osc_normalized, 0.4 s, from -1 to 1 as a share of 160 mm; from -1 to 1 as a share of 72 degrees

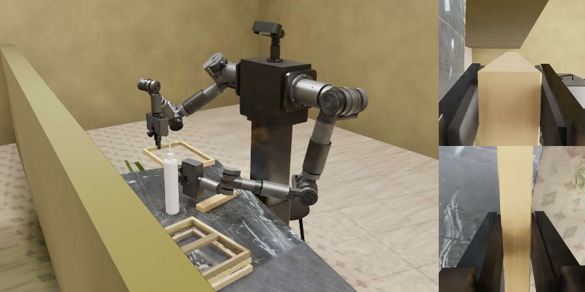R 379 -410 129, 1 1 -100, -1 -100 -1, 11. L 453 -110 119, 25 -97 0, 0 0 100, 22. Camera 1248 1417 859, -53 -78 -34, -83 56 0

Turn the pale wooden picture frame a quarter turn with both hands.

[-0.006, -0.007, -0.001, -0.002, 0.002, 0.008, 1.00, 0.021, 0.010, -0.003, 0.001, -0.001, 0.008, -0.19]
